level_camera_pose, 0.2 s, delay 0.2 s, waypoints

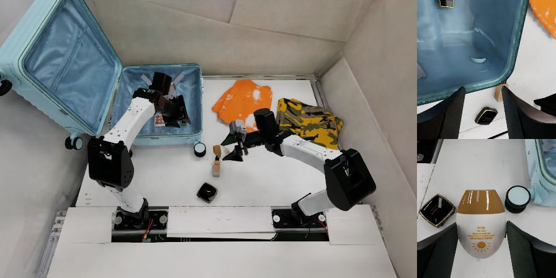R 57 784 423, -95 30 -10, -10 1 100, 61. L -111 761 546, 36 85 38, 91 -42 7, 49. Camera 927, -1 85 52, 100 1 0
R514696356405530490490501600061 L472690387536585538591458507049

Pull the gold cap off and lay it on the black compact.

R514696356405530490490501600047 L480682368560570539574433508055
